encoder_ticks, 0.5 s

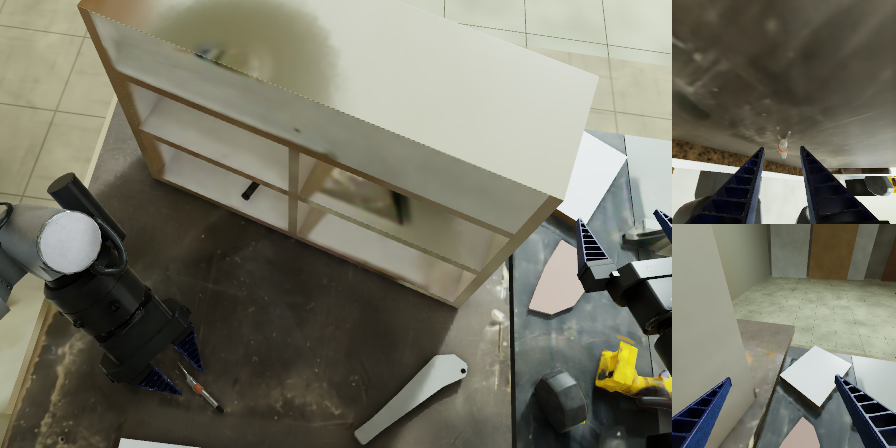R joints -20 -30 -25 -117 -51 64 -104, 535 -322 218, 94 25 -25, 26 -97 0, 103. L joints -50 64 -45 -81 111 89 12, 311 201 18, -32 -47 -82, 82 -57 0, 38. Camera 195 45 829, 42 -2 -91, 11 -99 8
1818,1705,1758,713,1465,2774,869,103,1479,2771,1536,1131,3309,3061,2189,38

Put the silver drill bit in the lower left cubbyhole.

1818,1705,1758,713,1465,2774,869,103,1477,2764,1516,1142,3310,3046,2202,39
